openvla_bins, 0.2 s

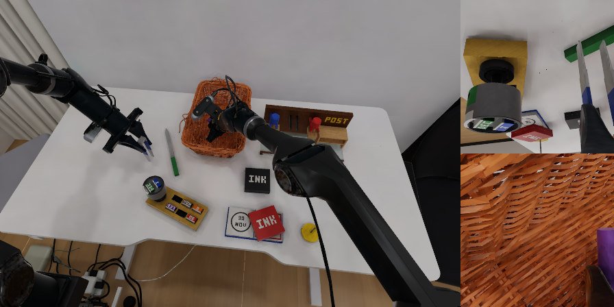R -48 -99 839, -29 -2 96, 58 -80 16, 16. L -242 -20 688, 54 61 58, 38 -79 48, 21. Camera 681, 0 -56 -83

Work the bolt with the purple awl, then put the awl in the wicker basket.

127 127 128 128 128 127 63 128 128 128 128 128 128 49
